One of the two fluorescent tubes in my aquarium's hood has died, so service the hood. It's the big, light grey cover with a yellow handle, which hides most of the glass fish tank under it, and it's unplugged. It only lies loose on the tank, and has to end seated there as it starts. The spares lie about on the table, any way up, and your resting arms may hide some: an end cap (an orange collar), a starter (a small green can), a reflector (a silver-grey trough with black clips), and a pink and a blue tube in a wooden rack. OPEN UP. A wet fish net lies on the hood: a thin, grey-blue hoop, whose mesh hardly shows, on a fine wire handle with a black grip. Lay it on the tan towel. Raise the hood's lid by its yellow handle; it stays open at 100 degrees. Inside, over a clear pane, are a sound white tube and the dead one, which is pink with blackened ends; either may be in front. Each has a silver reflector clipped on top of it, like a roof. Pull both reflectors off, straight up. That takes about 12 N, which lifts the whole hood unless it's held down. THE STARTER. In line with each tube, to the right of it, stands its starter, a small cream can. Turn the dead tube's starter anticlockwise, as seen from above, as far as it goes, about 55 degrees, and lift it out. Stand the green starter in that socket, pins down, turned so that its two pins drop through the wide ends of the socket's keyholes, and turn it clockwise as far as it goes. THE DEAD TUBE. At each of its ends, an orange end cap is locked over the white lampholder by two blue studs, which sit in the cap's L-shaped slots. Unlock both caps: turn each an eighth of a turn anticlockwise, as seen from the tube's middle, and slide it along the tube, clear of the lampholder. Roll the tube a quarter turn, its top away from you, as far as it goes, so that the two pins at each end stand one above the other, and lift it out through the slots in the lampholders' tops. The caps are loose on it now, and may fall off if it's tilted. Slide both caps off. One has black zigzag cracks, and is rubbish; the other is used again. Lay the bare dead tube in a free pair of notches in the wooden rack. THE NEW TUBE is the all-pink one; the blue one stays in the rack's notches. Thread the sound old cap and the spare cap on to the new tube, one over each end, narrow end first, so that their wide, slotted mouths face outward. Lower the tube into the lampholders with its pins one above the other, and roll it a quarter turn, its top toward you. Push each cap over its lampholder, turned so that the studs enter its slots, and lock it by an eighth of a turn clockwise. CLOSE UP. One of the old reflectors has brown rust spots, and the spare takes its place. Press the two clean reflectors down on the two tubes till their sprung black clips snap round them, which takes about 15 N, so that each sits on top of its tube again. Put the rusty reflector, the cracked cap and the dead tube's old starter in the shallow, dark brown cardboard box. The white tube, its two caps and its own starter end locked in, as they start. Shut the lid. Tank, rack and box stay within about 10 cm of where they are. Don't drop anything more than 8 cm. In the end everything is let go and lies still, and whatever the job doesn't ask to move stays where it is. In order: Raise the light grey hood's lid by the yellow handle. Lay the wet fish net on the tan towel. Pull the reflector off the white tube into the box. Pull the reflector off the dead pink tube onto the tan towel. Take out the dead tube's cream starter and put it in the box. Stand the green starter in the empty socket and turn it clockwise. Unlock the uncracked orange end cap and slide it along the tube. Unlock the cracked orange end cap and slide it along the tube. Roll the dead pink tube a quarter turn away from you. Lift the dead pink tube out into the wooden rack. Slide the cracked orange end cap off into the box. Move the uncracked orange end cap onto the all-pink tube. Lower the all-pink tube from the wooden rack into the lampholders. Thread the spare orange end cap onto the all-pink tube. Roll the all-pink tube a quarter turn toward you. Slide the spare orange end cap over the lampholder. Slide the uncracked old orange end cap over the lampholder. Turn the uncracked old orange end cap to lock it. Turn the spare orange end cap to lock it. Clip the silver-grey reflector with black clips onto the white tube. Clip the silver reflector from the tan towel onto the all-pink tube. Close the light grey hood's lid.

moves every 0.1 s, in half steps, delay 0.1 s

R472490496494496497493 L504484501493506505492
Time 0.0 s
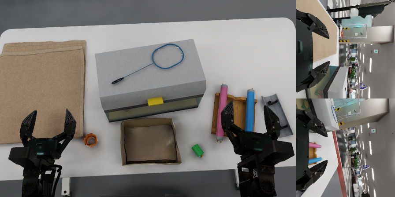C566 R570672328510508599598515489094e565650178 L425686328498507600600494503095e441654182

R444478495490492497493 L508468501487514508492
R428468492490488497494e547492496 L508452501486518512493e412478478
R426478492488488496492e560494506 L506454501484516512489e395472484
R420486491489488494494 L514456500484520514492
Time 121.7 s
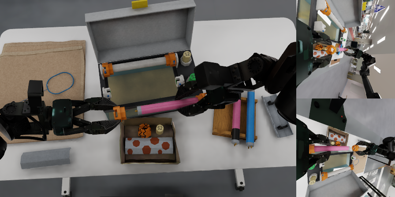C566 R518667318439579504484483597023e617605255 L481667310597521513517480403041e382604244

L533498506
L528494504
L518496502
L514498500
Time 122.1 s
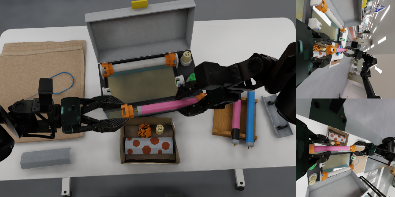C566 R518667318439579504484483597023e617605255 L486667312597522513517481403041e383605246

L514498502
L514498500
L514498502
L516498502
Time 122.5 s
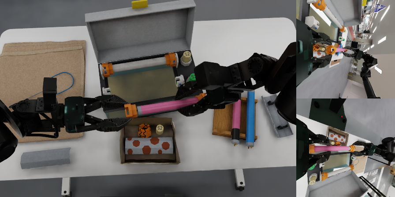C566 R518667318439579504484483597023e617605255 L489667312597522513517481403041e384605247

L518498502
L512498502
R496500497 L508498499
R496500497
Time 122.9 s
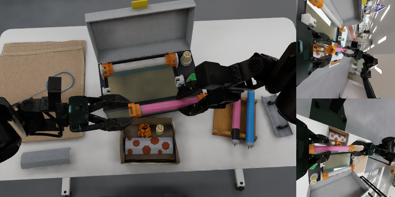C566 R518667318440580504485483597023e617605255 L491667312597522513517481403041e385605248

R496500497
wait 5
L512500502
L526500503
L532498502
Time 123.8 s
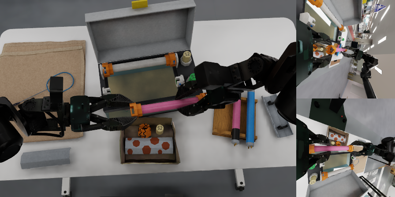C566 R518667318439579504484483597023e617605255 L493667313597522513518481403041e385606249

L530498502
L518500502
L510500499
L502500500500500500514
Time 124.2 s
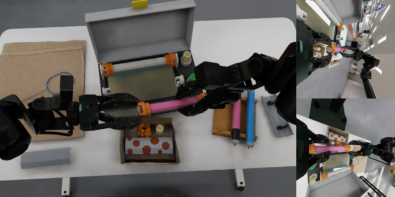C566 R518667318439579504484483597023e617605255 L497667313597522513517481403041e387607251

L500500500500500500512
L500500500500500500509
hold
hold
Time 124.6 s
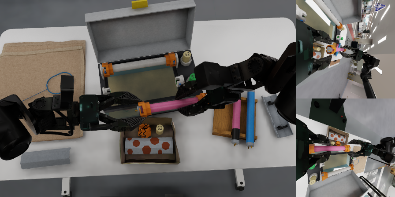C566 R518667318439579504484483597023e617605255 L497667313597522513517481403051e387606250

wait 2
L470494496
L443488490
L448490497
R487496510496500499500 L447490501503498508500
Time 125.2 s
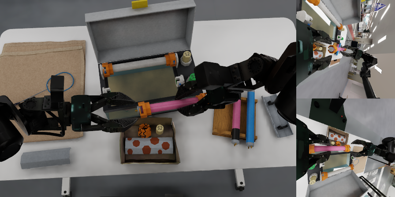C566 R518667318439579504484483597023e616606257 L490666312597522513517482403051e384604247

R473494521490498499500 L437486500504500515500
R475492523490500499500 L439486506504498515500
R474492529490502501500 L456490512507498521500
R467492532486500500500 L464494515510498532500e481472473
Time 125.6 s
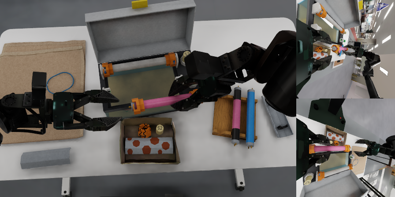C566 R512666322439580498484490598023e610607263 L480665312593533513519486403051e379598242

R461490535484500500500 L464486525513496536500e483470476
R463488537486500498500 L466482528514498534500
R463488535486500498500 L469482524512498534500
R461490535486500498500 L466484526511498536500
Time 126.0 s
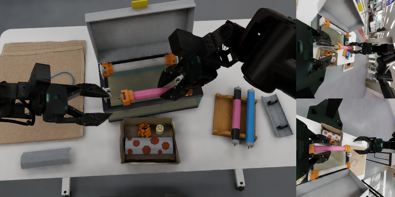C566 R504664328440579489482501598023e599607272 L473664317581556518523499403051e377593239

R467498538484500498500 L469484524513500536500
R471504536486500498500 L471484524514498534500
R484504526492502499500 L484488514508498519500
R491512519494502499500 L488488513506500517500
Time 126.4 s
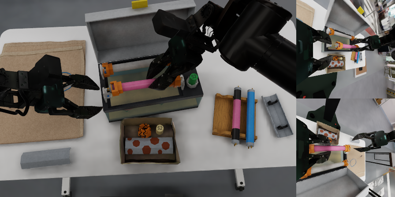C566 R497664333441578481482510598023e587606279 L467662321567571524522511403051e377588239

R494518517494500499500 L480496513507500523500
R492518515494500499500 L488490515507502521500
R496510512 L493492509504500513500
R501504506 L493494507505500511500
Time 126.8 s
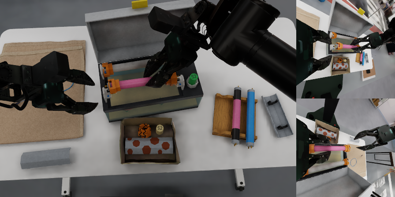C566 R496667336441578478482514597023e583607281 L464661323556578526521517404051e378586241

L489498507504500513500
L491496507504500513500
L491496509504500515500
L491496509504500515500
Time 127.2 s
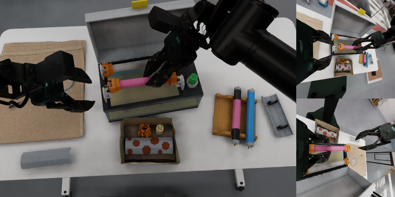C566 R496668336441578478482514597023e582607281 L461661324548583529519522404051e378585243

L497496506505500509500
hold
hold
hold
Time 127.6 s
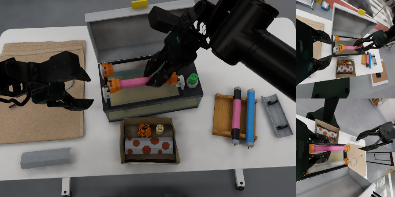C566 R496667336441578478482514597023e582607281 L461661325545584530518524405051e379584244

hold
R500508500498500500500
R502516502496500499500
R500522500494500499500
R500524500
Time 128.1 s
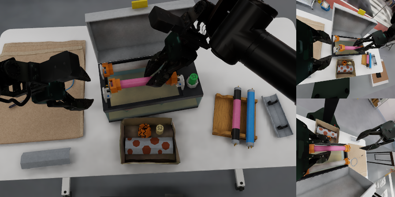C566 R496670337441577477482516597023e581607281 L461661325545584530518525405051e379584244

R504516501
R508508499
R504512499
R502520498
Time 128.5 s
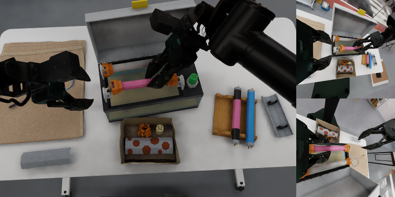C566 R497672337441577476482516597023e580608281 L461661325545584530518525405051e379584244

R502522498
R502516500
R502514500501500494500
R500518500501500492500
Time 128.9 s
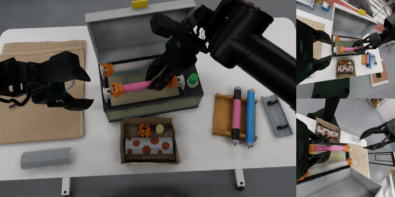C566 R497675336442578476482516597023e580609281 L461661325545584530518525405051e379584244

R500516500501502492500
R500512500
R500512502501500496500
R500510500
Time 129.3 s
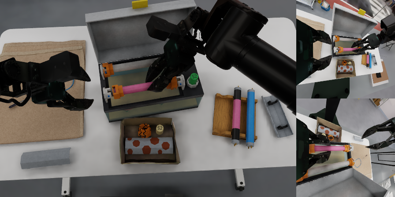C566 R497677336445580476483517597024e579609281 L461661325545584530518525405051e379584244

R500504500
hold
R500504500
R500504500
hold
R500502500516500504500
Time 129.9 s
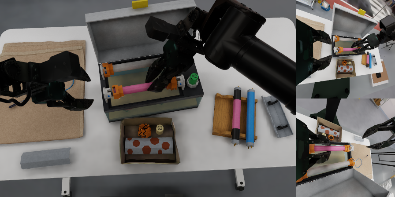C566 R497677336445580476482517597023e580609280 L461661325545584530518525405051e379584244

R500502502533500508500
R503502496539498509500
R503502496539498507500
R503502496539500507500
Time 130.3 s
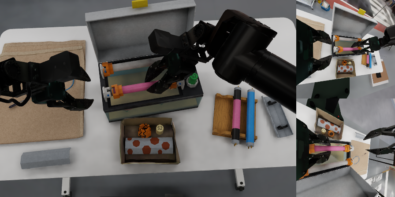C566 R497677337440580497482490598023e590612275 L461661325545584530518525405051e379584244

R503502496539500507500
R503502496537500507500
R503502496537500509500
R503504496537500509500
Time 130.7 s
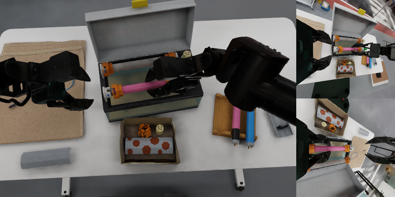C566 R497677337436574520483461591023e601615267 L461661325545584530518525405051e379584244

R503504496537500507500
R502504498537500507500
R504504499539500507500e524524457
R504504499537500507500e520524458
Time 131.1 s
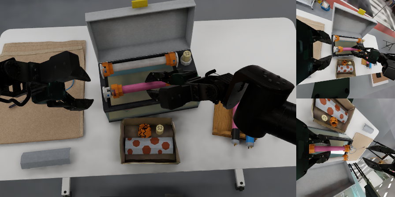C566 R497677338432561540486435575023e607618259 L461661325545584530518525405051e379584244

R504504499537502507500
R504504499520502505500
R504504497
R504504499498500500514
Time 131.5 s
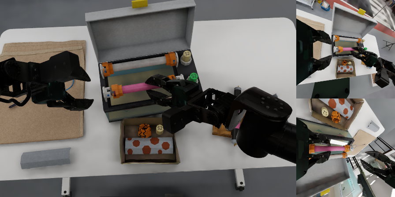C566 R497677338430551550489423563023e609621255 L461661325545584530518525405051e379584244

R504504499498500500510
R504502499498500500507
R502502498
hold
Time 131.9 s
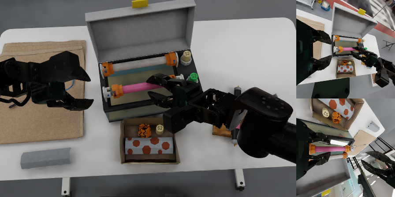C566 R497677337430552550489424564032e609621255 L461661325545584530518525405051e379584244

hold
hold
R502500502484500496500
R504502503469502492500
R503500506465502491500
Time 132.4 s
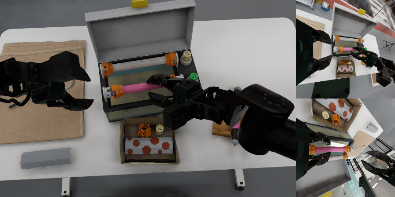C566 R497678337432559543487432572033e608620257 L461661325545584530518525405051e379584244

R501498506463502491500
R503498506463502491500
R501498504463500491500
R501498504463500491500
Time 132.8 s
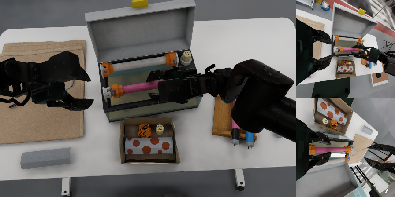C566 R498678337436573524484456588033e602617264 L461661325545584530518525405051e379584244

R501498504463502493500
R501500504463502493500
R501500504463500491500
R501500504463500491500
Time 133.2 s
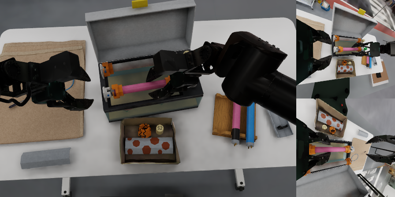C566 R498678336440580503482483597033e594614272 L461661325545584530518525405051e379584244

R501502504463502491500
R503502504465502491500
R503502504467502492500
R503502504478502495500
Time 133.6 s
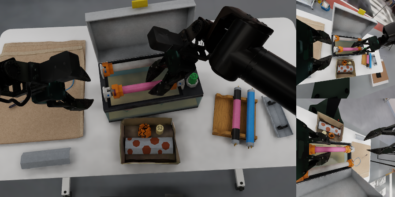C566 R498678336444581481481510598033e584611278 L461661325545584530518525405051e379584244

R501502504490502497500
R502502502496500499495
R498500502500500500495
R500500502500500500490
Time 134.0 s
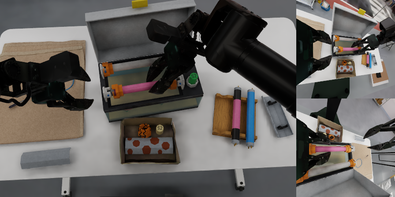C566 R498678336445581478482515597030e579610280 L461661325545584530518525405051e379584244

R500500500500500500490
R500500500500500500490
R500500498500500500490
R500500498500500500490
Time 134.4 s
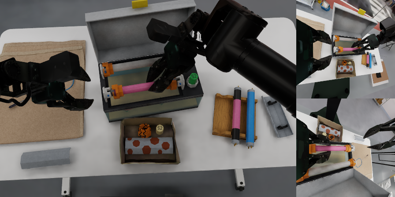C566 R498678337445581478482514597023e579610280 L461661325545584530518525405051e379584244

R500500500500500500495
R500500500500500500495
R500500500516500502495
R500500502531500506505
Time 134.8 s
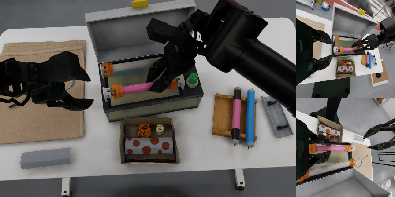C566 R498678337444581482482510598024e582611279 L461661325545584530518525405051e379584244

R500500500539500507500e564530460
R500500498539500507500e558530457
R500500498539500507500
R500500498539500507500
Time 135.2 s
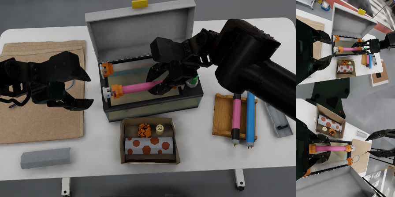C566 R498678337440580505483481597024e593616271 L461661325545584530518525405051e379584244

R500500498537498507500
R500502498537498507500
R500502498537500507500
R500502498539500507500
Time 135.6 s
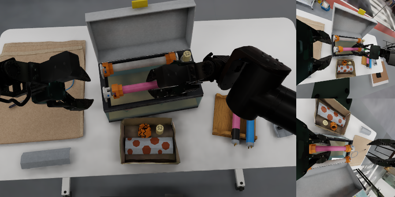C566 R498678338436572526484454587023e602619263 L461661325545584530518525405051e379584244

R500502498539500507500
R500502498537500507500
R502502498537500507500
R502502498537500507500
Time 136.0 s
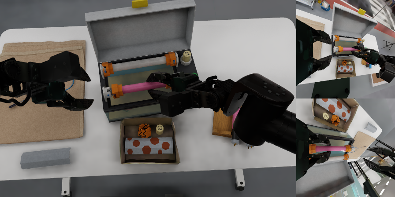C566 R497677338432558545487430570023e607621257 L461661325545584530518525405051e379584244

R503502496522500505500
R503504496
hold
hold
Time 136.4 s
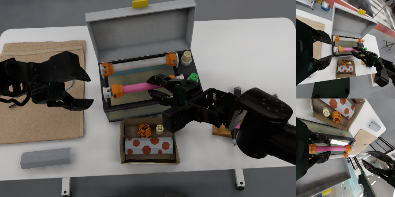C566 R498677338431552551489423563024e609622254 L461661325545584530518525405051e379584244

hold
R500502498500500500514
R500502498498500500510
R500500500500500500507
R501496504
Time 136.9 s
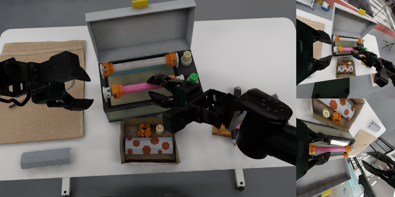C566 R498678338431552550489424564032e609623253 L461661325545584530518525405051e379584244

R499496504
R500498502
hold
R519480490490500497500 L508506503
R539460479481500493500 L515514508
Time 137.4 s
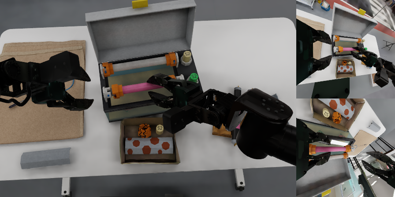C566 R499677336432554549488426566032e610621253 L461661326545584531519525405051e379584245

R530464490488500496500 L514514504
R514474502482500496506 L514516504502502500500
R512484500469500492506 L517518506
R518472519467502492507 L522522505
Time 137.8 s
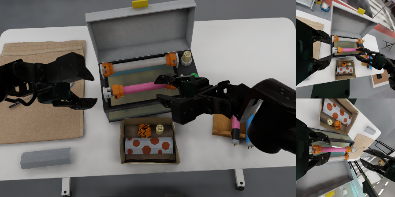C566 R504673334435566538485439578036e612617255 L464664327545584532518526405051e381585247

R520480519467502492500 L524520505502500500500
R524488519467504490505 L523522507
R524490519467502490500 L524524505502500500500
R522490519465502491505 L522522505
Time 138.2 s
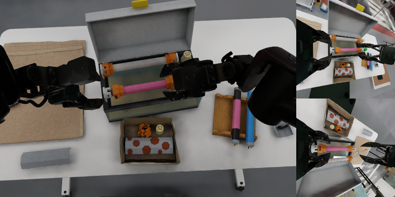C566 R509671336440578520481463591042e607613263 L468667329544583534519529406051e383586251

R525490522465504491500 L524522503
R526492520465502489500 L514514504
R526496518465502489500 L506508501
R524498517469504490500
